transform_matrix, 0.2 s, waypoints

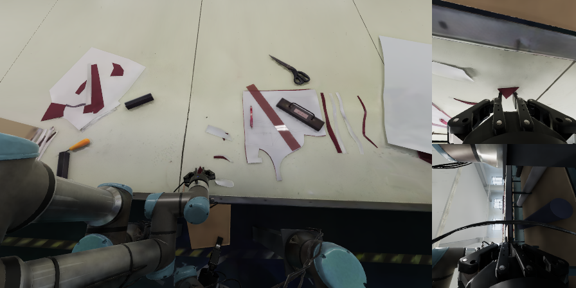R 29 -17 -6, 96 -29 0, 0 -1 -100, 5. L 315 85 15, 60 10 -79, -17 99 0, 29. Camera 122 -10 794, 39 3 -92, 4 -100 -1
right matrix: -0.293 0.000 0.956 0.029 -0.956 -0.006 -0.293 -0.017 0.006 -1.000 0.002 -0.006; gripper: 0.005
left matrix: -0.779 -0.167 0.604 0.315 -0.132 0.986 0.102 0.085 -0.612 0.000 -0.791 0.015; gripper: 0.029

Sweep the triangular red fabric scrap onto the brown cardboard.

right matrix: -0.293 0.000 0.956 0.029 -0.956 -0.007 -0.293 -0.018 0.007 -1.000 0.002 -0.006; gripper: 0.000
left matrix: -0.784 -0.167 0.597 0.291 -0.132 0.986 0.102 0.080 -0.606 0.001 -0.795 0.015
